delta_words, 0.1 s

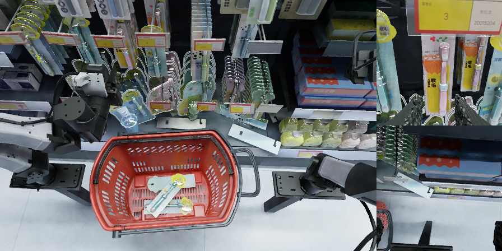R 428 486 381, 2 88 48, 100 -2 -1, 94. L -205 564 443, 10 -2 100, 100 -2 -10, 31. Camera 1222, 1 90 44, 100 -2 0

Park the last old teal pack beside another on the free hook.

R right 0 L left 46 down 1 near 6 tipaway 1 ccw 1 tipleft 2 open 1
